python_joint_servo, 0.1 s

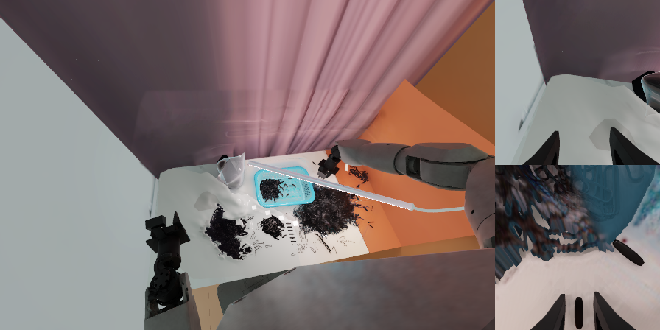R joints -38 -58 84 50 8 33 48, 420 -568 13, -16 21 -96, 93 37 -7, 22. L joints -34 4 -3 -131 2 29 0, 421 192 330, 92 -8 -38, -8 -100 0, 39. Torso joints -126. Base. Head -26 58. Camera 179 27 914, 47 -22 -85, -42 -91 1
right.servo_j([-0.663, -1.013, 1.462, 0.871, 0.148, 0.571, 0.831])
right.gripper.move(0.022)
left.servo_j([-0.591, 0.077, -0.052, -2.286, 0.035, 0.506, -0.007])
left.gripper.move(0.039)
torso.move(-0.126)
base.move(0.000, 0.000, 0.000)
head.move(-0.454, 1.006)

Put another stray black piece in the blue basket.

right.servo_j([-0.663, -1.021, 1.461, 0.884, 0.146, 0.558, 0.834])
left.gripper.move(0.040)
